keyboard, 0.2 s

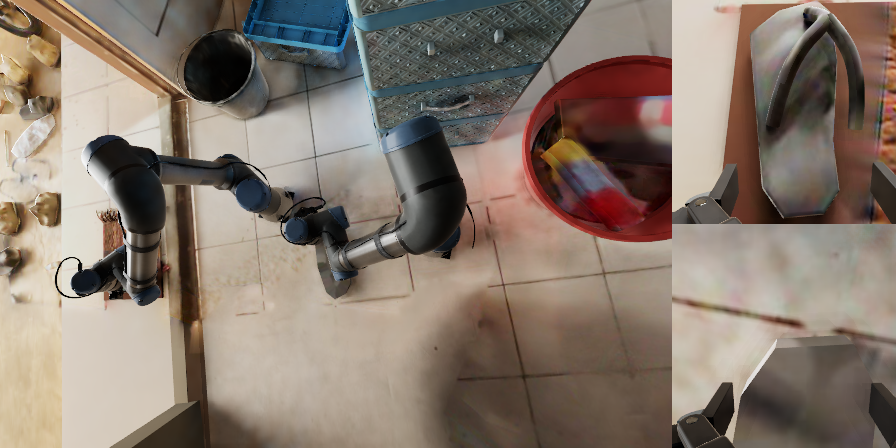R -312 1126 74, 0 100 0, 94 0 33, 88. L -1121 988 -99, -50 86 -6, -12 0 99, 88. Camera 1123, -22 97 11, 97 23 0

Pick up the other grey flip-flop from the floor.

R> f2
